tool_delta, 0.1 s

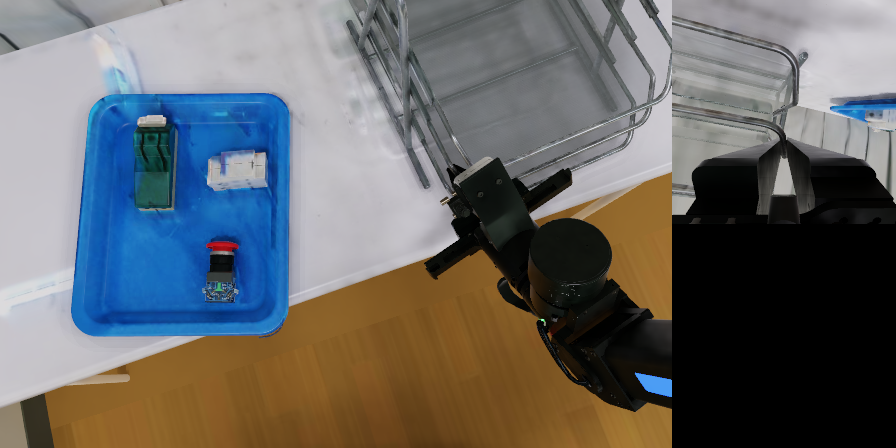R 133 640 205, -44 39 81, -82 19 -54, 6. L -197 500 -98, -32 15 94, -95 3 -32, 86. Camera 749, 0 97 23, 100 0 0

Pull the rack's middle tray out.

R509501478502500501494
